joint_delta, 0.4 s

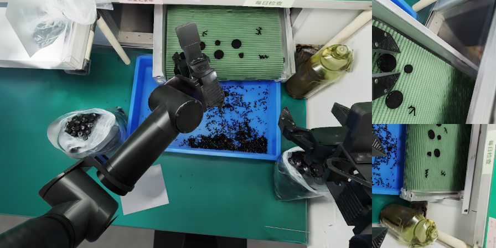R joints 45 -8 0 -153 0 49 0, 318 -233 299, 78 1 -62, 9 -99 10, 103. L joints -13 5 -38 -87 44 16 68, 505 93 194, 69 32 -65, 43 -91 0, 31. Camera 159 20 791, 19 8 -98, 7 -100 -7

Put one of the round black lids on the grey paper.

L495507495500506499500493
